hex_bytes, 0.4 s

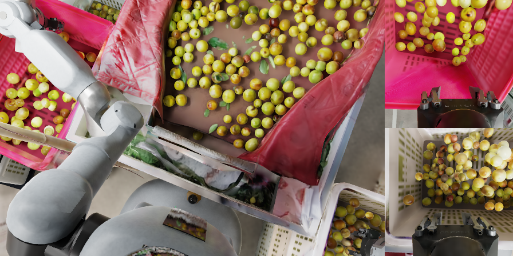R 453 1071 -137, 0 100 0, -28 0 -96, 41. L -451 1094 537, -8 92 39, -98 -15 15, 61. Camera 1160, 0 98 18, 100 0 0

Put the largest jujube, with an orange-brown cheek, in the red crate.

8008008008008008009927FD8047FB7FE7FC800670
